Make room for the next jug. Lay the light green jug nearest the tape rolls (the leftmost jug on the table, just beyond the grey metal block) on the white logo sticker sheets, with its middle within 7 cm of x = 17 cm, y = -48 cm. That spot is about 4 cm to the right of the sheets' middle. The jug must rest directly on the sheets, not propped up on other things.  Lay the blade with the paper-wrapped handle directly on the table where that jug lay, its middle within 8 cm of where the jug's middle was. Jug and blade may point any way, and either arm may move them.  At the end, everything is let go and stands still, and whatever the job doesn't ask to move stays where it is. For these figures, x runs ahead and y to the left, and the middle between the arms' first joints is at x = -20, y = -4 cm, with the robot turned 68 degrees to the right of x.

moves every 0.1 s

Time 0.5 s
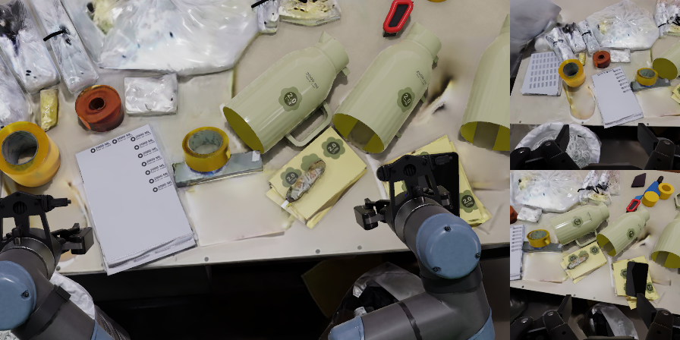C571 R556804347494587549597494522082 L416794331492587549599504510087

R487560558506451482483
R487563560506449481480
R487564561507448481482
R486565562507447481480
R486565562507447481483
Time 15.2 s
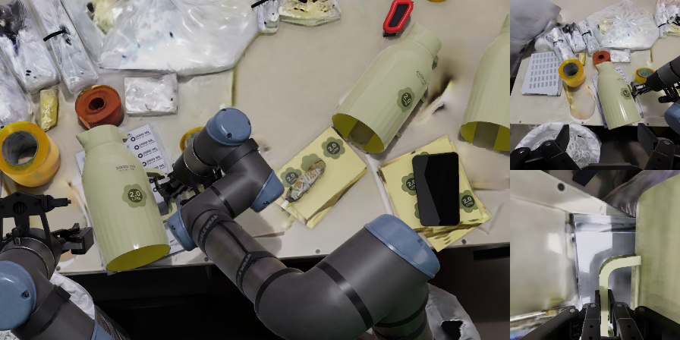C571 R452891374455588484417452472012 L416794331492587549599504510087

R500513499
R500507499
R500503500
hold
hold
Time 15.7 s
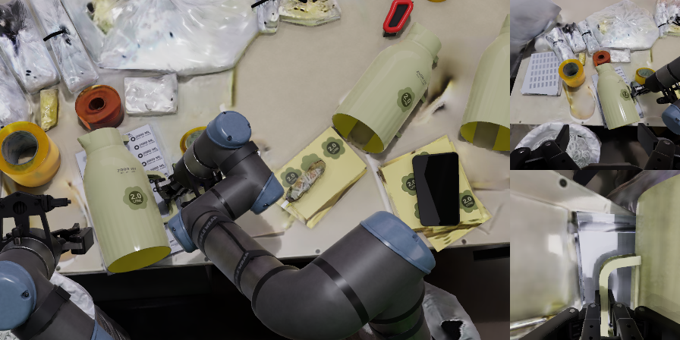C571 R452894374455588484417452472012 L416794331492587549599504510087

hold
hold
R500498500500500500514
R500498500500500500514
R500497500500500500514
R501496500500500500514
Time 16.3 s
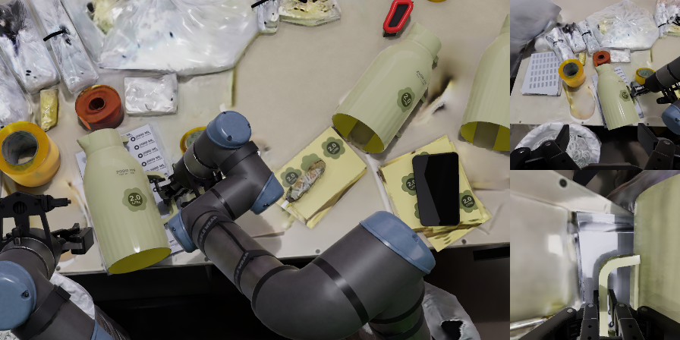C571 R452894374455588484417452472021 L416794331492587549599504510087

R505486502501500500509
R509476503
R515461505500503499500
R520449507500505498500
R533439509499511495507
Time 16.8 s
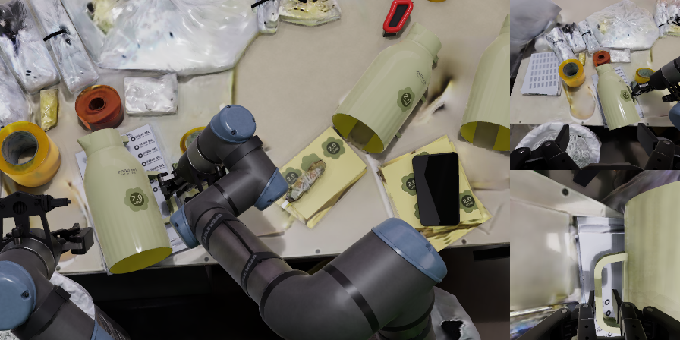C571 R455886375455588485416453473026 L416794331492587549599504510087

R545433511498515493507
R565444512497526488513
R582457512496534483513
R597473512496541480515
R608486512495545478512
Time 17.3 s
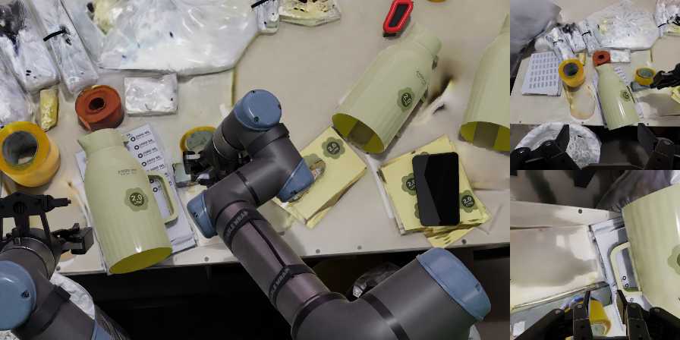C571 R471872379462592492408462494037 L416794331492587549599504510087

R615493512495548477514
R618497511495549477512
R618499511495549476514
R617501510495549476512
R603512509495542479511
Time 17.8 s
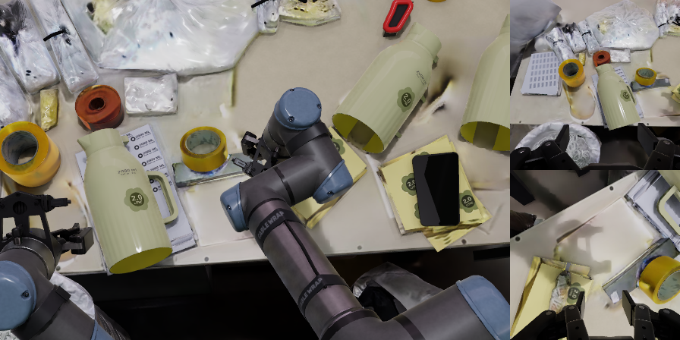C571 R505870383484599501411486542051 L416794331492587549599504510087

R589522507496535483509
R561533505498524488500
R539543503498515493500
R522537501499508496500
R511527500499504498500
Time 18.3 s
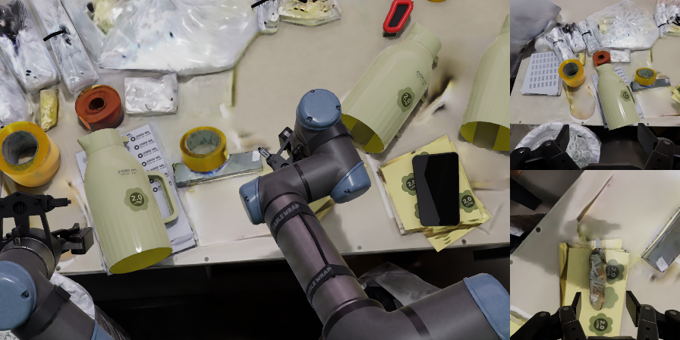C571 R526879386499600500426499567060 L416794331492587549599504510087

R506516499
R503509499
R502504499
R502502499
R501501499
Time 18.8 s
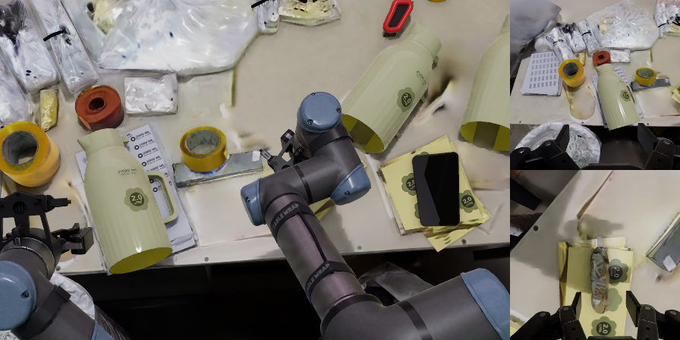C571 R527882386500600500426500568060 L416794331492587549599504510087

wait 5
R501511499
R500522499500501500500
R499530499
R499536500
R499534500
R499532500
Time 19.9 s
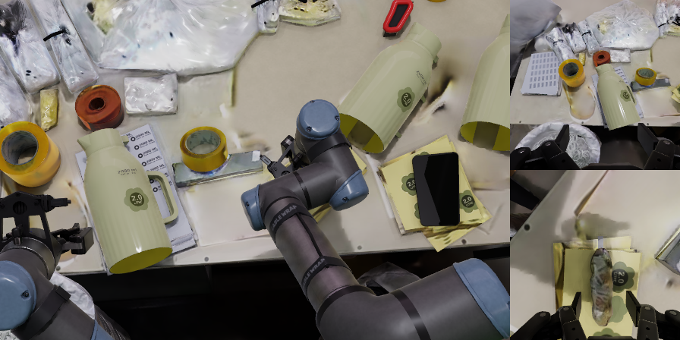C571 R527891385500600500427500568060 L416794331492587549599504510087

R499527500500500500491
R499523500500500500491
R499516500500500500460
R499511500500500500460
R499506500500500500460
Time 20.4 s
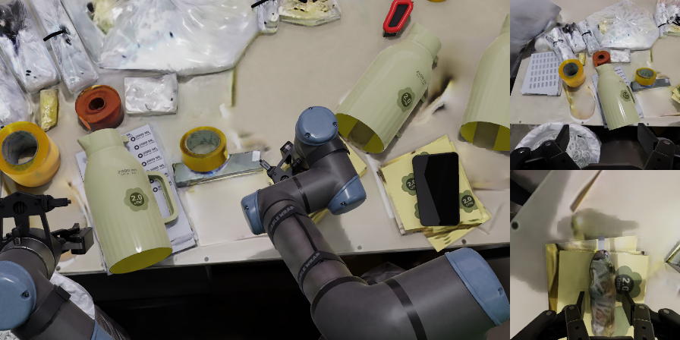C571 R527897385500600500427500568045 L416794331492587549599504510087

R499503501500500500460
R499501501500500500461
R499501501500500500472
R499501501500500500472
R499501501500500500472
R499500501
R499500500
R499500500
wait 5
R499485501
R499470501
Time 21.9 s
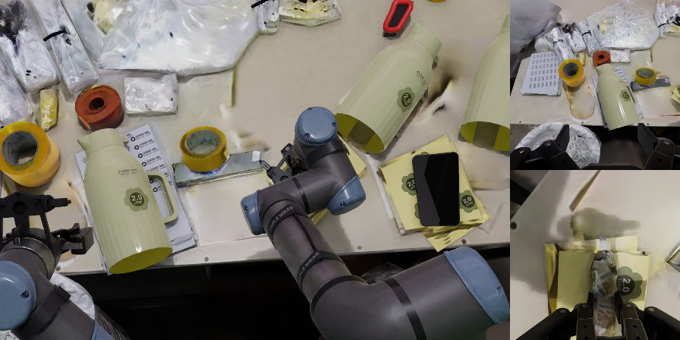C571 R527897385500600500427500569028 L416794331492587549599504510087

R497458516
R494450532
R491460558
R488471579
R486484595
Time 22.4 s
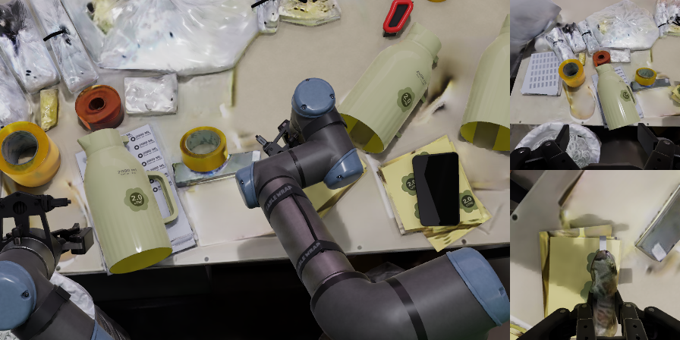C571 R525885397500600500427500569028 L416794331492587549599504510087

R485492604
R485499604
R485504602
R488518582
R491531563
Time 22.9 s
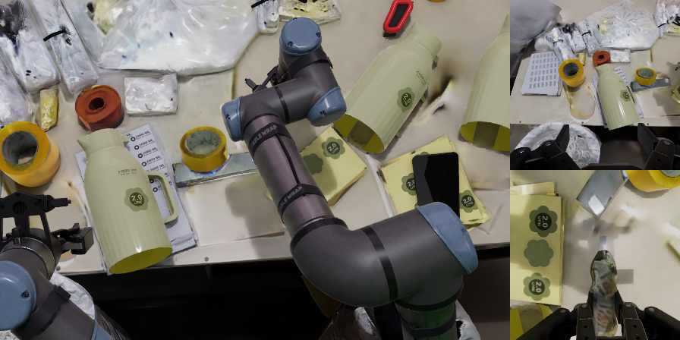C571 R520886426500600500427500569028 L416794331492587549599504510087

R495538540
R497541523
R498536512
R499530507
R500521504
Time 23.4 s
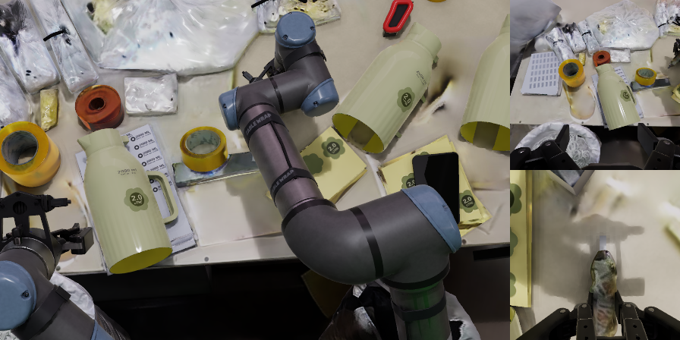C571 R519896434500600500427500569028 L416794331492587549599504510087

R500513502
R500508501
R500504500
R500502500
hold
